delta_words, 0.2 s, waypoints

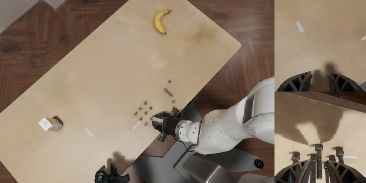R 63 851 75, -58 75 31, -48 -2 -88, 20. L -119 760 -114, -15 86 48, 95 0 30, 21. Camera 892, -1 97 23, 100 1 0

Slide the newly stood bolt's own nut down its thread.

R right 5 up 32 away 9 tipnear 1 cw 1 open 1 L right 0 tipaway 0 open 1
